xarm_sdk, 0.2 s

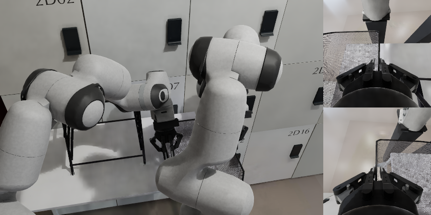R 332 -487 67, -53 4 -85, -1 100 6, 16. L 336 -230 66, -52 -5 -85, -2 100 -5, 16. Camera -447 -60 1063, 72 -13 -68, -18 -98 0
right.set_servo_cartesian([332.4, -486.9, 67.4, 176.3, -32.0, -177.2])
right.set_gripper_position(156)
left.set_servo_cartesian([335.5, -230.2, 66.3, -176.5, -31.6, 179.2])
left.set_gripper_position(163)

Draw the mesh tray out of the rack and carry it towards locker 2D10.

right.set_servo_cartesian([332.5, -487.0, 54.4, 176.4, -31.9, -177.4])
right.set_gripper_position(0)
left.set_servo_cartesian([333.7, -229.5, 52.1, -176.6, -31.9, 179.1])
left.set_gripper_position(0)
